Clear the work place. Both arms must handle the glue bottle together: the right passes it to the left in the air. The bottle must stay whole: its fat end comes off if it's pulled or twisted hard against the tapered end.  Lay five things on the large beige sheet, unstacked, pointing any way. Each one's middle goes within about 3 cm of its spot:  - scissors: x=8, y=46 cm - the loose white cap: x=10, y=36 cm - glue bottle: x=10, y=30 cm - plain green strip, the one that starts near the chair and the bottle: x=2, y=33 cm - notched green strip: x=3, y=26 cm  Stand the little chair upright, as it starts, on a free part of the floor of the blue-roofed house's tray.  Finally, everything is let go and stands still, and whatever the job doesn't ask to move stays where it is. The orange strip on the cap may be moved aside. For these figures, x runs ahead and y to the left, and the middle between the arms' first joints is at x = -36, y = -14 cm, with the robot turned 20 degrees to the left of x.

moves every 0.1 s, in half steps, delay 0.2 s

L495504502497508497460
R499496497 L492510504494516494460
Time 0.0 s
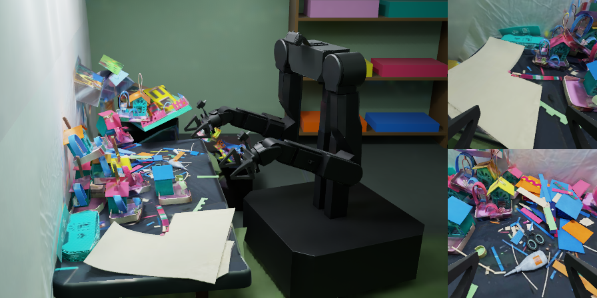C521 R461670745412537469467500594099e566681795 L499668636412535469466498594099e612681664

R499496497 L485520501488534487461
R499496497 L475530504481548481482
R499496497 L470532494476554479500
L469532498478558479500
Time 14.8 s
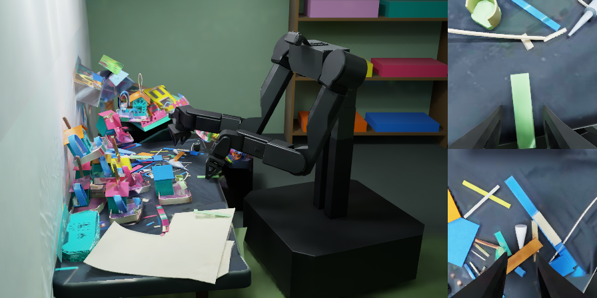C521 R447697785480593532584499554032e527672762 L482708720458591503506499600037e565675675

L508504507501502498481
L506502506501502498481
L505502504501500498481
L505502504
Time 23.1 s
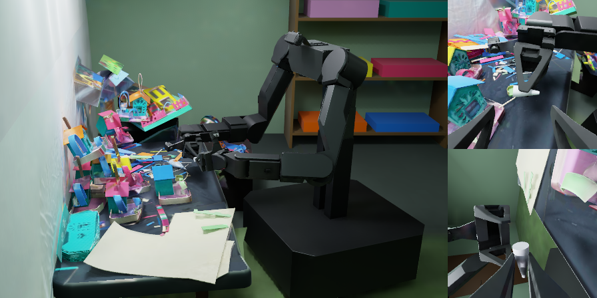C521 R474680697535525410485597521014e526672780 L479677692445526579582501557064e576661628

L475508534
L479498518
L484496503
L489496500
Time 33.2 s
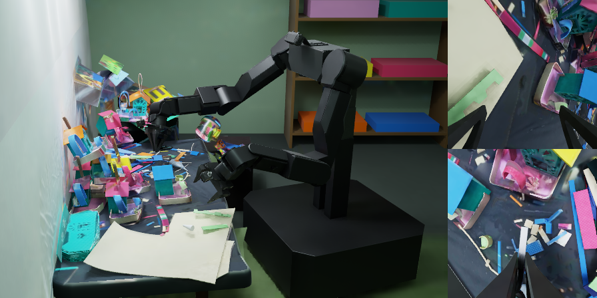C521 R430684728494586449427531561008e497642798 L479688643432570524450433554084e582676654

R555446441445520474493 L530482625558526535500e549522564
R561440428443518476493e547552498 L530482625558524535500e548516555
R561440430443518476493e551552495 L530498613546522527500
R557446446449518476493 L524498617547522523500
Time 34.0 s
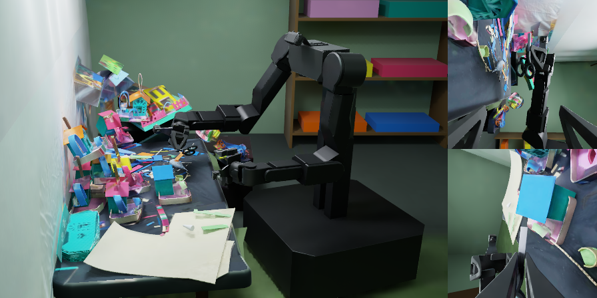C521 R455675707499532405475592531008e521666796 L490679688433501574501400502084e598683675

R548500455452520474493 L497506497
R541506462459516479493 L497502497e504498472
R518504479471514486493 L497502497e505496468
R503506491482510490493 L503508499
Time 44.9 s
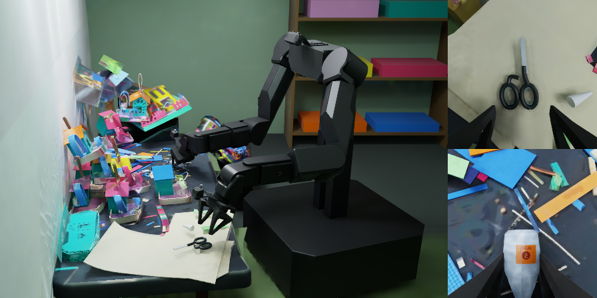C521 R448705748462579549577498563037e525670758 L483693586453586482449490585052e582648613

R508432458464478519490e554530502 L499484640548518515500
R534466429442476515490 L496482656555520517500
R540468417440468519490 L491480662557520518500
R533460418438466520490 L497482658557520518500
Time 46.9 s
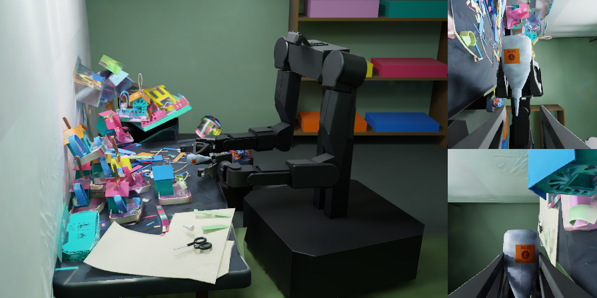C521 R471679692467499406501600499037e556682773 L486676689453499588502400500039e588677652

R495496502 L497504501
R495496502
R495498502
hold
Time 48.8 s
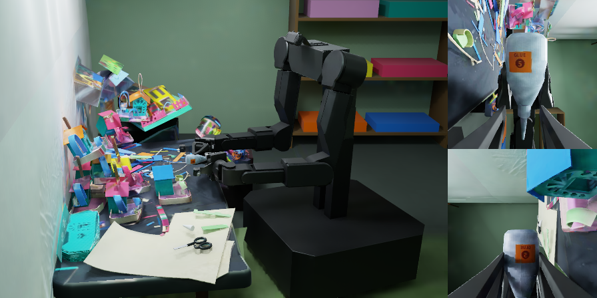C521 R470679693467500406501600500037e555682773 L481679698452499588500400499039e583677656

L492488510
L492488510
L492488510
L494490506
L497496503
hold
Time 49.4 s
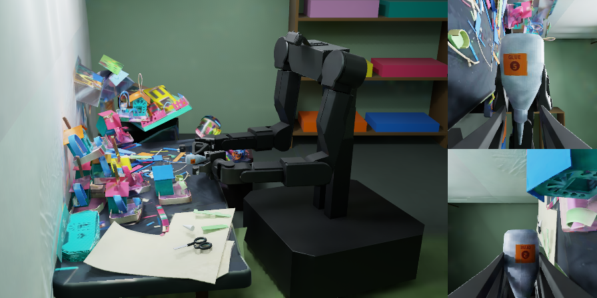C521 R470679693467500406501600500037e555682773 L481678699452499588501400499039e582677657

hold
L499498502500500500461
L500500500498500499461
L500498500500500500476
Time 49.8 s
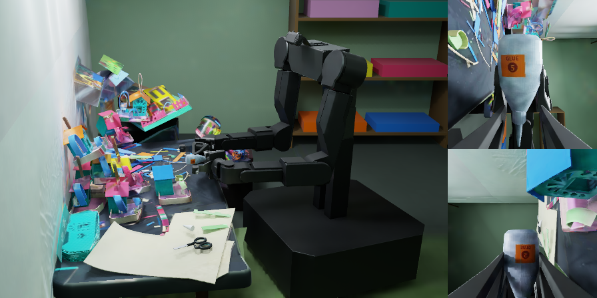C521 R470679693467500406501600500037e555682773 L480678699452499588501400499031e582677657

L500498500500500500484
L500498500500500500484
L500498500500500500484
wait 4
R502500501500500500518
R502500501500500500518
R500498500500500500516
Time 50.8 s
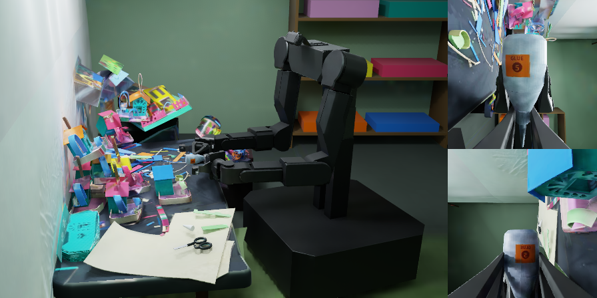C521 R470678693467500406501600500037e555682773 L480679699452500588500400500016e582677657

hold
hold
hold
hold
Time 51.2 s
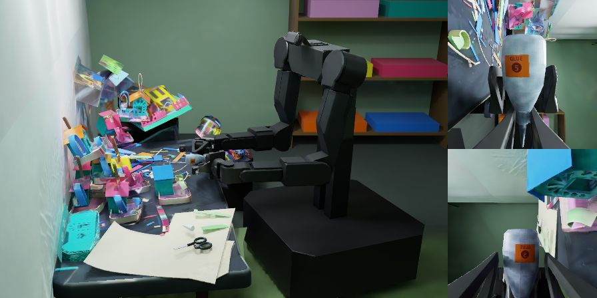C521 R470678693467500405501600500053e555682775 L480678699452500588500400500016e582677657

R505500517501502503500
R511500536
R513500572514502507500 L507502481498500499490
R510498599527502514500e512496593 L513502464496500499490
R497490609543504528500e497488609 L510514423475496493490
R493486604554502534500 L505522383455494488490
R496478590552500533500 L493518364439494491490
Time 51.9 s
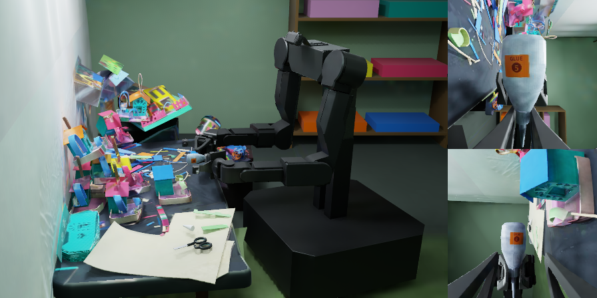C521 R471681708466513407495599515053e557682786 L482679697453503588499400503016e582676654

R499480587554500534500 L483514373433494491490
R498486590556500533500 L486514389436494488490
R500488589556500533500 L490518390437494486490
R498486589554500532500 L489520386435494486490
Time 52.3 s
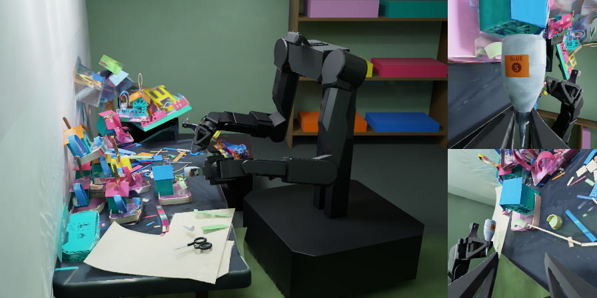C521 R468680729457541419476581554053e554677806 L480683672451543576489410543016e582668636

R501488587555500530500 L488518385435496486490
R500490589557500531500 L488518385437496486490
R500492589555500530500 L491524382436492484490
R501494581548500526500e510460556 L495536377438490482490
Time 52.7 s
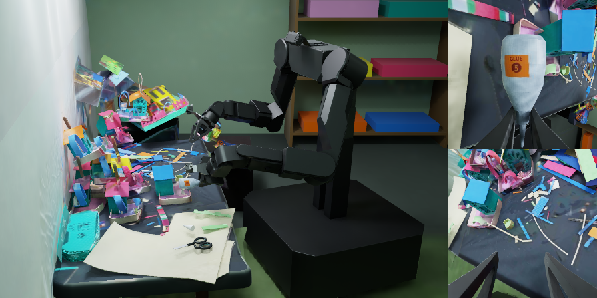C521 R465679749443560443463543582053e552668822 L476686651454576546481441579016e576657624

R501496570541500521500 L495538382443492482490
R502496543527500514500 L497552399455492484490
R503496529516498508500 L501562420468492489490
R505496510507498505500 L510564448482494490490
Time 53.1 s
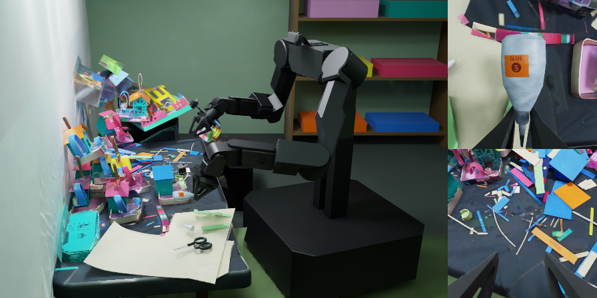C521 R464678766432565466460506591053e553661834 L473691630460592507474481595016e570648618

R506500502 L512556472493496491490
R503498497 L505532487
R503498497 L503518497
R504498495 L503510499
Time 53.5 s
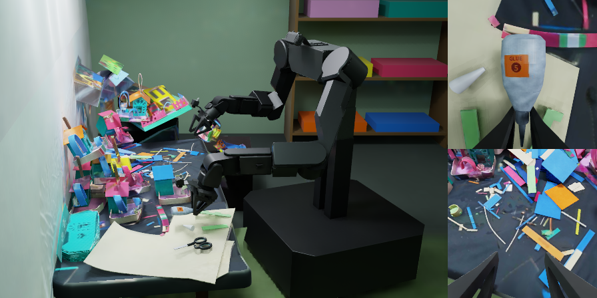C521 R464678769431565469459500591053e553658836 L473699621464593495471494595016e568646617

R503498497 L504510495
R504498495 L504510495
R503500497 L504510495
R503502497 L503508497
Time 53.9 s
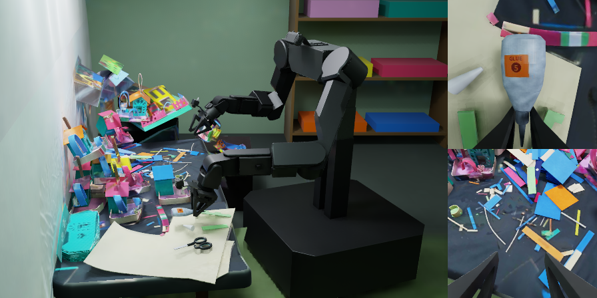C521 R464677769430565469459500591053e553658836 L473700621465593495471494595016e567646618

L503506499
L502504501
L502504501
hold
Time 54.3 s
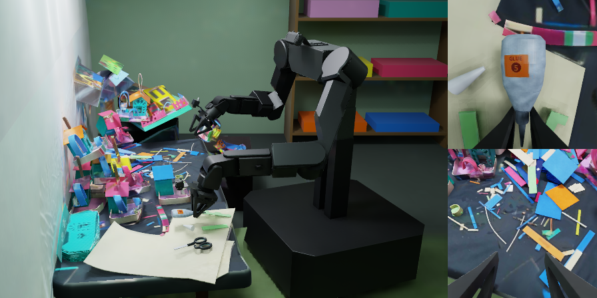C521 R464677768430565469459500591053e553658836 L474701621465594495470494595016e567646618

hold
hold
hold
L502502501500500500515
L500500500500500500515
L500498500500500500513
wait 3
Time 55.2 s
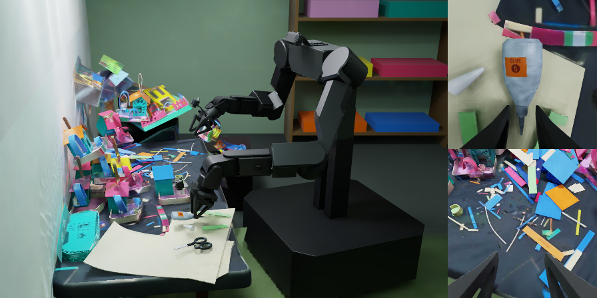C521 R464677768430565469459500591053e553658836 L473701621465594495470494595029e567646618

hold
L503480503
L506462506
L500442525498506506520
L500434536496510505520
L491450573494516506511
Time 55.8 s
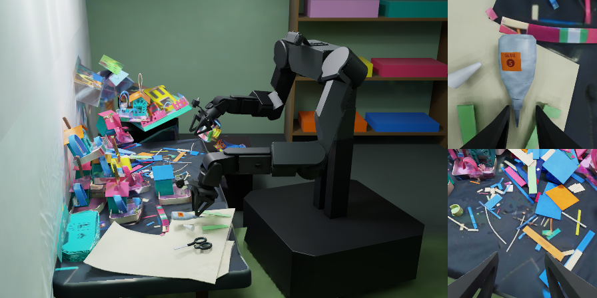C521 R464677768430565469459500591053e553658836 L474698623467594495470494595034e567646618

L478466605491522507500
L468478644494528506500
L461482664494532506500
L463484663494532506500
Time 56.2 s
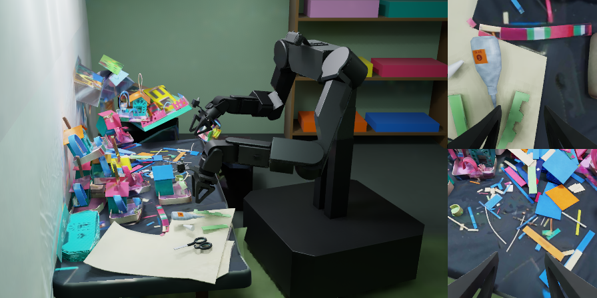C521 R464677768430565469459500591053e553658836 L473692637465593493479500598049e565647620

L466486651493528508500
L469494648494528506500
L470498651492528504500e432496571
L467504647492526506500e431492580
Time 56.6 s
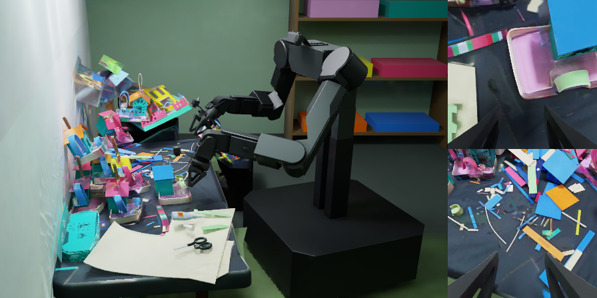C521 R464677768430565469459500591053e553658836 L467691668460592495499505600049e553650633

L466510639490526505500
L474518620491522501500
L474518603491518501500
L479514565491510501500
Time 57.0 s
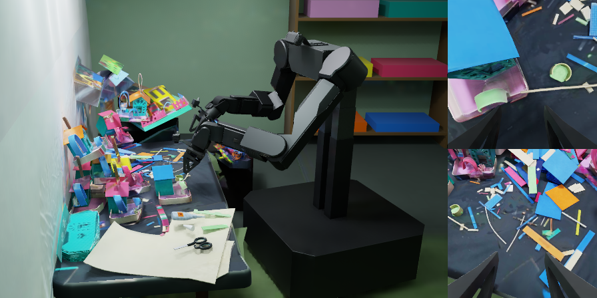C521 R464677768430565469459500591053e553658836 L462692699456590499519510598049e542650648

L485508537494506500500
L490504509
L492500493
L494496494
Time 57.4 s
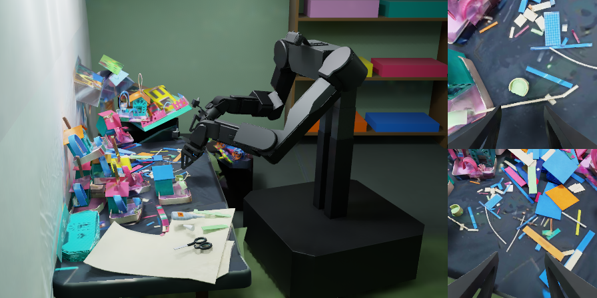C521 R464677768430565469459500591053e553658836 L460695713456590499527514595049e536650660

L493496495
L493496495
L493494495
L497496497
hold
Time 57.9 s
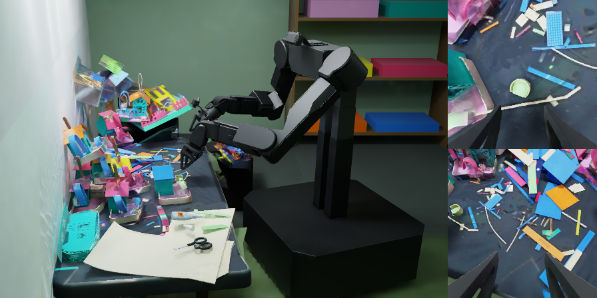C521 R464677768430565469459500591053e553658836 L459695713456590498526515595049e536649660

hold
hold
L492516497
L484528497
L480546497
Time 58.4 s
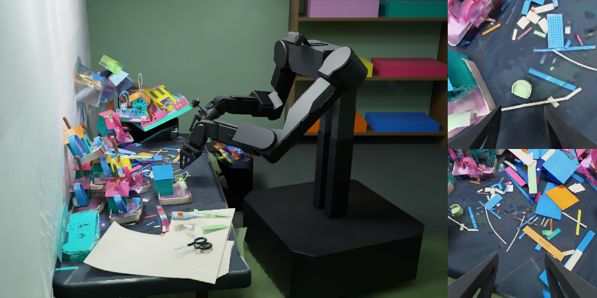C521 R464677768430565469459500591053e553658836 L458695712455589498527515595049e535649660

L476554502
L483544500
L491530495
L495516496
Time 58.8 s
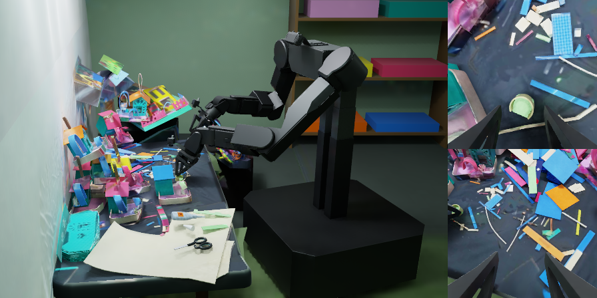C521 R464677768430565469459500591053e553658836 L454703712454589498528516595049e534649663

L497506501
L498500506
L497498508
L498498506502500501460
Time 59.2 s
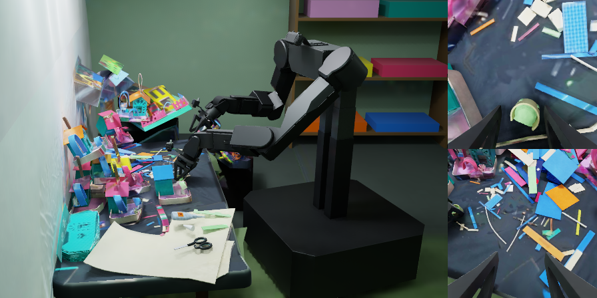C521 R464677768430565469459500591053e553658836 L453707711455589497527517595049e534649665

L500496506502500501460
L500496506503500499465
L500496506503500499473
L498498506502500501473
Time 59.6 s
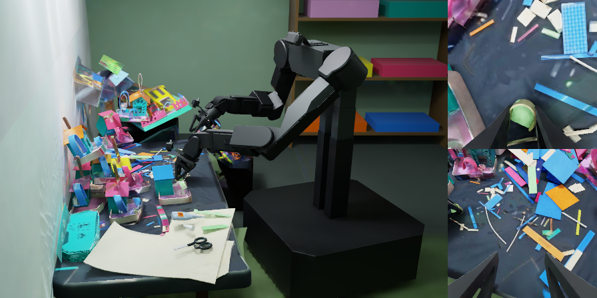C521 R464677768430565469459500591053e553658836 L453707711455589497527517595027e534649665

L499498502502500501473
hold
hold
hold
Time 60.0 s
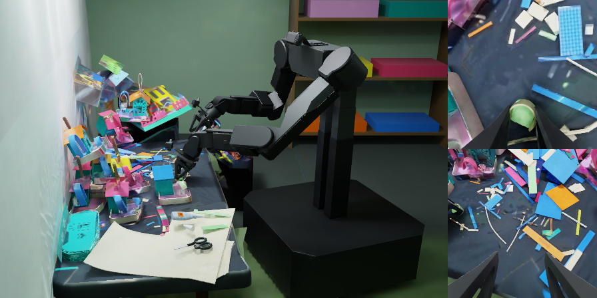C521 R464677768430565469459500591053e553658836 L453706712455589498527516595027e533649666

hold
L501488498
L501474498
L496440499
L493414495
L497422484500506506490
L507442479500510506490
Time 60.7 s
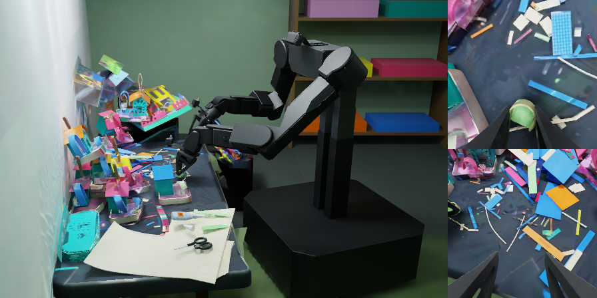C521 R464677768430565469459500591053e553658836 L454700713458591498527515595027e533648664

L528474457497520503490
L536488441497530503490
L536492409496540505490
L534494393495550507490
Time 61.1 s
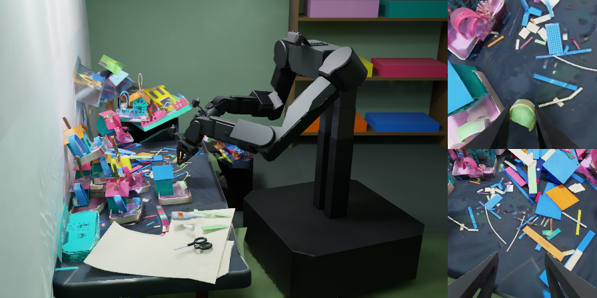C521 R464677768430565469459500591053e553658836 L456690709456590503538515591027e535645653

L522490378492550506490
L512490377492550506490
L497492382492546506490
L490502378491540501490
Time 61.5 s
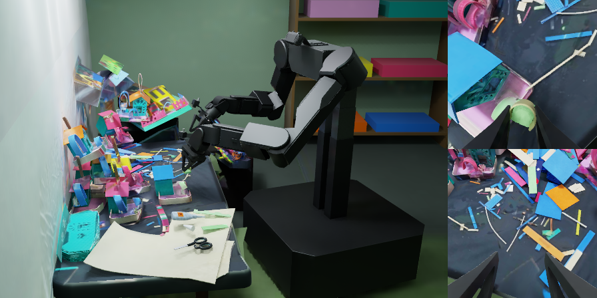C521 R464677768430565469459500591053e553658836 L463689691457588520570518569027e542638632

L483512392492526499490
L476514407490514499490
L476532443492508497490
L469544461492500499490
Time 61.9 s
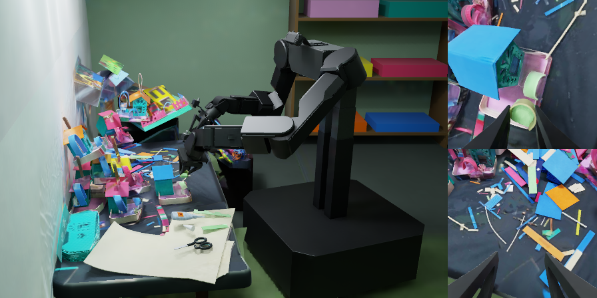C521 R464677768430565469459500591053e553658836 L461686675462587532587521545027e543626622

L471556487
L474558501
L482554496
L492552487
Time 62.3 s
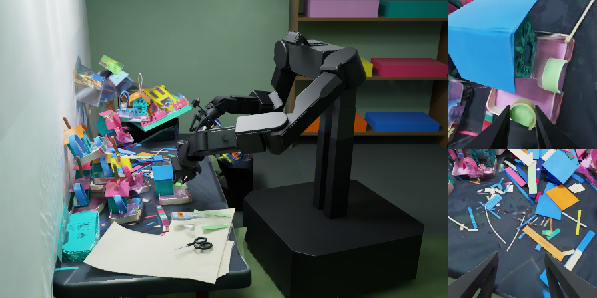C521 R464677768430565469459500591053e553658836 L455694670462587532588523542027e538623626

L499546485
L505544491
L506530496
L509524499
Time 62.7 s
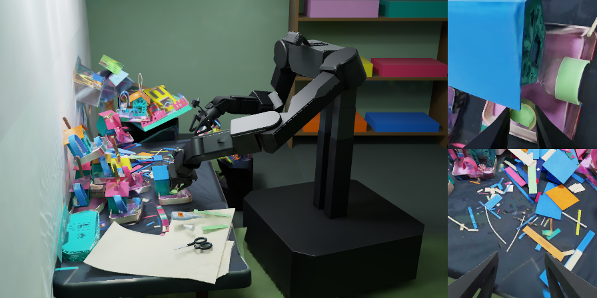C521 R464677768430565469459500591053e553658836 L452700669462587531587523542027e534624631

L511520500
L511520500
L511520500
L511520500
L510518501
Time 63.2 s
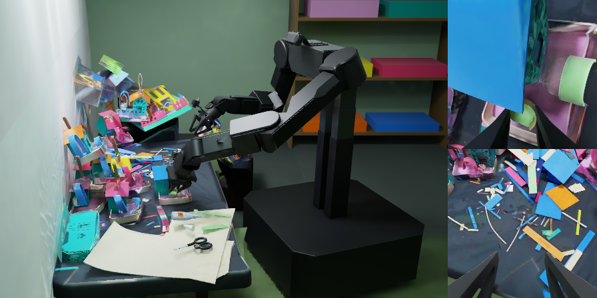C521 R464677768430565469459500591053e553658836 L452701668462587530587524543027e534624632

L508512503
L502504501
hold
hold
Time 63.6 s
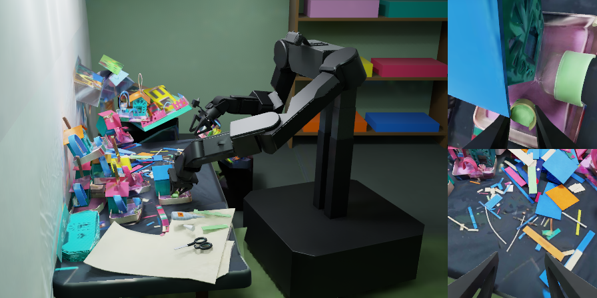C521 R464677768430565469459500591053e553658836 L453703668463588530588523542027e534625632

L500500500500500500515
L500500500500500500515
L500500500500500500513
hold
hold
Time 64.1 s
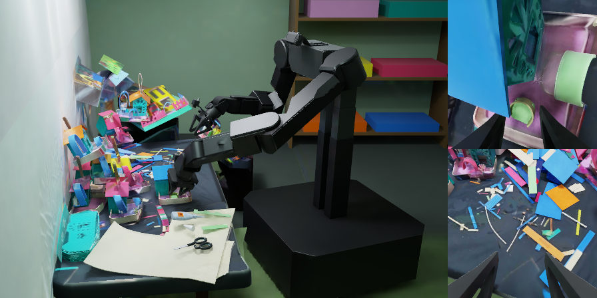C521 R464677768430565469459500591053e553658836 L453704668463588530588523542039e534625632

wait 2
L502482501
L502464501502498501500
L514436507511488506500
L525416502514476509500
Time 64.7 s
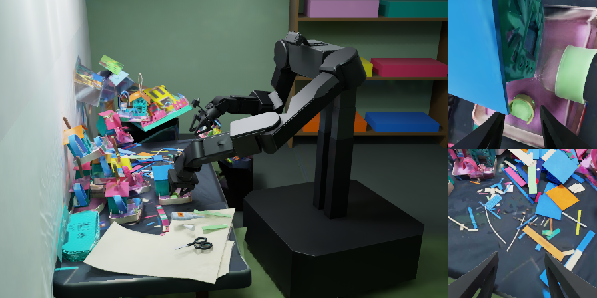C521 R464677768430565469459500591053e553658836 L454703668464589528588523542040e535626631

L553428506521464512500
L570444523529456514500
L585452541533456514500
L583446540533452516500
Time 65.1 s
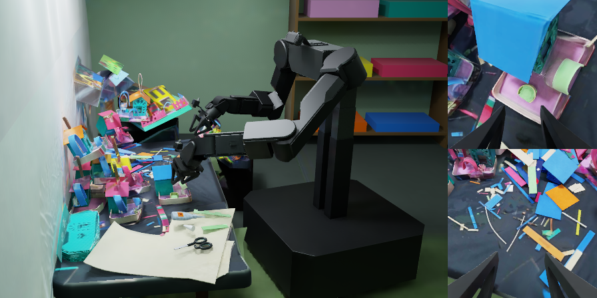C521 R464677768430565469459500591053e553658836 L458691666451584524572523566040e547631621

L580434539532450518500e600580499
L581434535530452517500e590580517
L572444532528458516500
L560448530523464514500
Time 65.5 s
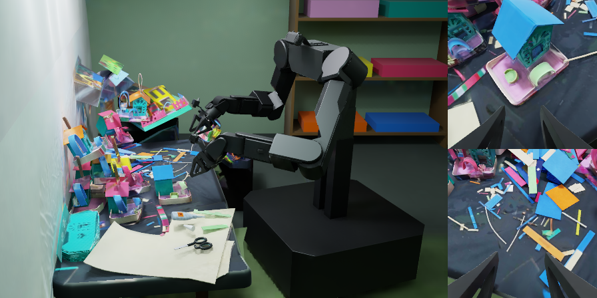C521 R464677768430565469459500591053e553658836 L473684670435575515536512593040e567646618

L539456527517476512500
L525466530514490509500
L511478510505496504500
L503484503
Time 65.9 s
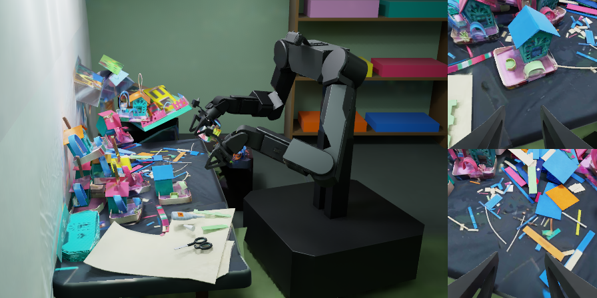C521 R464677768430565469459500591053e553658836 L483677673427568507511501599040e577657623

L499488502
L499488502
L499488502
L500490500
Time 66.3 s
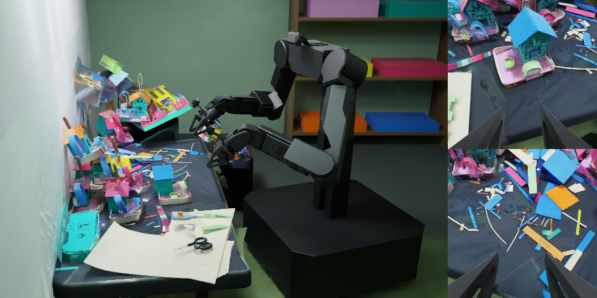C521 R464677768430565469459500591053e553658836 L484676674427568507510500600040e577658624

L500494500
hold
hold
hold
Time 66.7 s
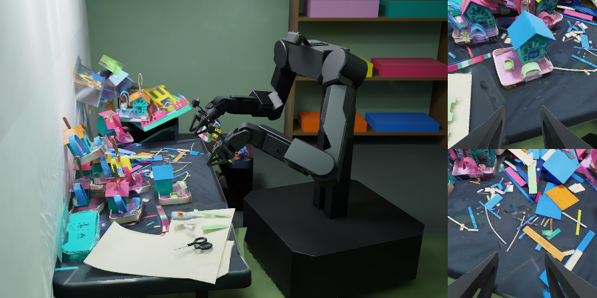C521 R464677768430565469459500591053e553659836 L484675674426567507510500599040e577658624

R493504489499510497462
R488510481499518496462
R475522445494536492476
R463532432495554485500
R460542403488556481500
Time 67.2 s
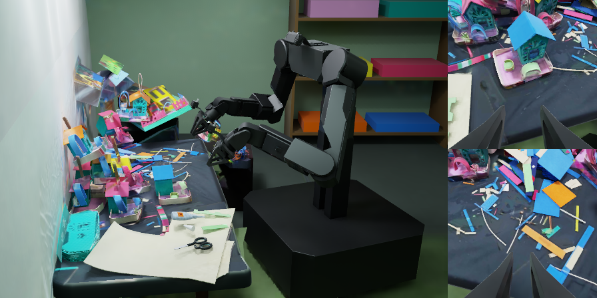C521 R463679768428566479471499596016e551663828 L484675674426567508510500599040e577658624

R460548409492560480500
R458556420495562479500
R459560418495562477500
R459560418496564475500
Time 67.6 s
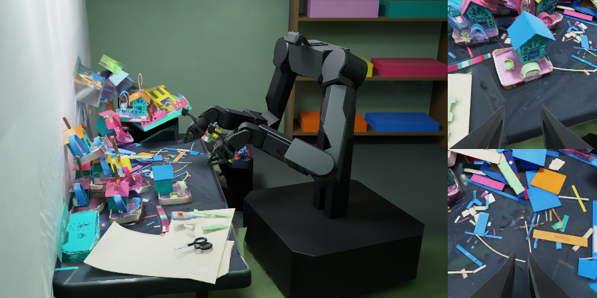C521 R455684753431572508517506598014e540675795 L484675674426567508510500599040e577658624

R458560420497564473500
R463558432499556474500
R468554442500548477500
R484548460499534478500
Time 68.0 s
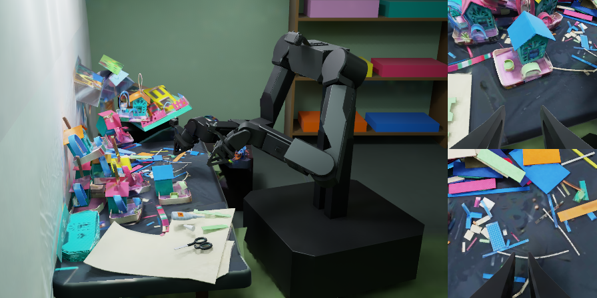C521 R447691737450580532561507579014e527671760 L484675674426567508510500599040e577658624

R496534475502520484500
R503524492501510490500
R508520501501502490500
R505512504
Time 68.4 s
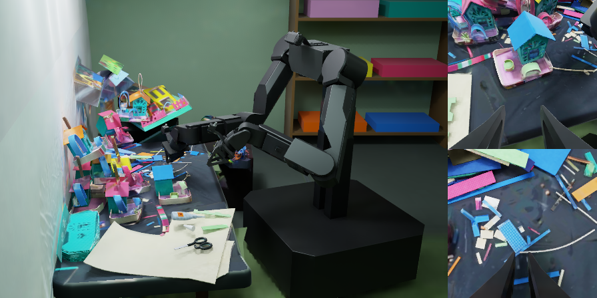C521 R442696729464584540577503564014e517659743 L484675674426567508510500599040e577658624

R502508507
R502508505
R502506507
R501506504
